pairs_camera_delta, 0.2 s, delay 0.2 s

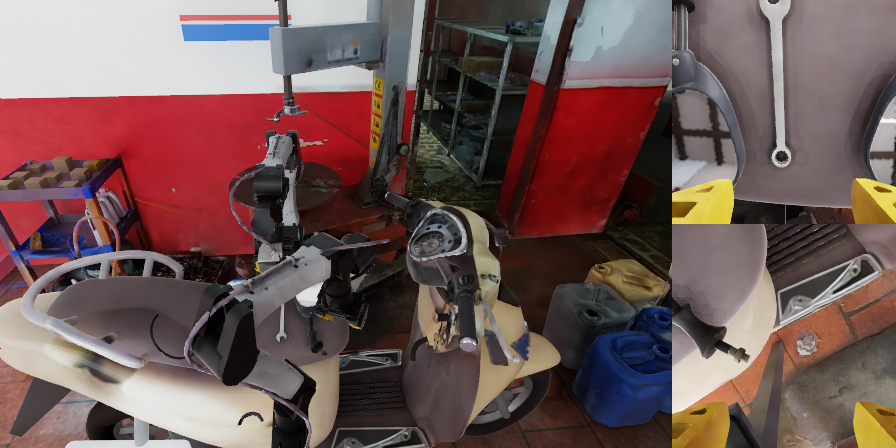R 16 223 878, 9 69 72, 93 20 -32, 53. L -164 125 1014, 1 94 35, -100 3 -6, 49. Camera 817, 0 -85 -53

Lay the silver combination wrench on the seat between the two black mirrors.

R: position x=+0 y=+0 z=+0 rotation rx=+0.0 ry=-0.1 rz=+0.0 grip=+1 | L: position x=-5 y=-88 z=-8 rotation rx=-13.4 ry=-0.1 rz=-1.9 grip=+16
